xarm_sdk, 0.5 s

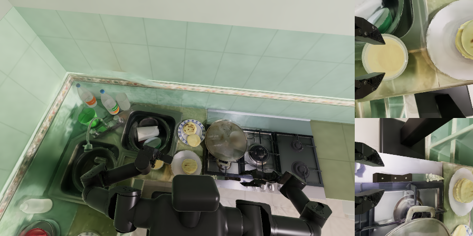R 235 -391 53, -1 57 -82, 100 2 0, 49. L 288 213 91, -1 0 -100, -98 22 1, 60. Camera 49 57 1353, 42 3 -91, 10 -99 2
right.set_servo_cartesian([234.9, -390.6, 52.9, 180.0, -34.5, 91.2])
right.set_gripper_position(404)
left.set_servo_cartesian([288.3, 212.8, 90.9, 179.6, 0.0, -102.7])
left.set_gripper_position(496)

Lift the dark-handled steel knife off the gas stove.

right.set_servo_cartesian([230.3, -374.8, 30.1, 179.6, -35.0, 90.1])
right.set_gripper_position(270)
left.set_servo_cartesian([310.2, 142.1, 177.0, 181.6, -19.1, -95.9])
left.set_gripper_position(498)
